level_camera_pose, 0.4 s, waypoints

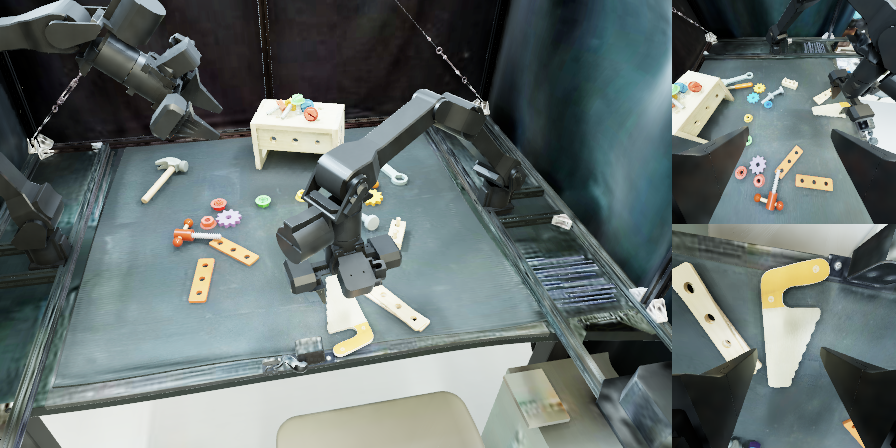R 16 634 579, 2 100 2, -94 2 -34, 65. L -201 398 744, 75 66 10, 13 1 -99, 86. Camera 685, 0 64 77, 100 -1 0
R504658395502600502406502466065 L450600436575566510513501401086

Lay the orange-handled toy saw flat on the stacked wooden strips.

R504668394502600502406502467072
